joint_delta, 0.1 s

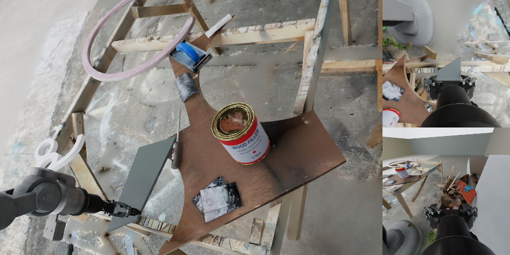R joints -124 38 109 93 42 -22 -74, 301 -564 144, 70 39 -59, 48 -88 -1, 101. L joints 36 43 38 -127 66 -25 2, 203 497 2, 23 3 -97, -17 99 -1, 100. Camera 207 -182 706, 30 63 -71, 47 -75 -46

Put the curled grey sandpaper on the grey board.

L488545510481507494470501
